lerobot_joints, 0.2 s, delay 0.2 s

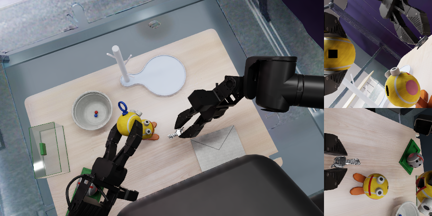R joints -14 -66 52 -124 -23 27 46, 241 -100 108, -16 63 -76, 99 6 -16, 26. L joints -25 65 -98 -123 -115 45 -13, 304 40 213, 72 -70 -7, 50 58 -65, 56. Camera 146 8 904, 23 -10 -97, -38 -92 0
{"right_j1.pos": -14.4, "right_j2.pos": -66.4, "right_j3.pos": 51.9, "right_j4.pos": -124.4, "right_j5.pos": -22.6, "right_j6.pos": 27.4, "right_j7.pos": 46.4, "right_grip.pos": 24, "left_j1.pos": -25.2, "left_j2.pos": 65.0, "left_j3.pos": -98.2, "left_j4.pos": -123.4, "left_j5.pos": -115.4, "left_j6.pos": 44.8, "left_j7.pos": -13.4, "left_grip.pos": 52}

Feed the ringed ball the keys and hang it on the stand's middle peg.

{"right_j1.pos": -15.8, "right_j2.pos": -64.0, "right_j3.pos": 48.0, "right_j4.pos": -108.6, "right_j5.pos": -32.3, "right_j6.pos": 10.7, "right_j7.pos": 60.9, "right_grip.pos": 0, "left_j1.pos": -24.9, "left_j2.pos": 55.8, "left_j3.pos": -97.3, "left_j4.pos": -108.2, "left_j5.pos": -119.3, "left_j6.pos": 51.9, "left_j7.pos": 1.3, "left_grip.pos": 37}
